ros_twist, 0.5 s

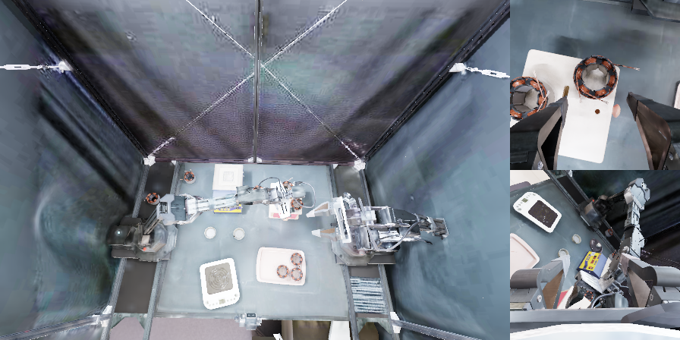R -3 -191 404, 1 89 -46, 64 34 69, 65. L 138 -161 179, 13 -60 -79, -98 -21 0, 64. Camera -178 5 1151, 44 0 -90, 2 -100 1

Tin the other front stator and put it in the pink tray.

right_twist: {linear: {x: 0.000, y: 0.000, z: 0.000}, angular: {x: 0.00, y: 0.00, z: 0.00}}
right_gripper: {position: 0.065}
left_twist: {linear: {x: 0.014, y: -0.058, z: -0.078}, angular: {x: 0.00, y: 0.00, z: 0.00}}
left_gripper: {position: 0.065}
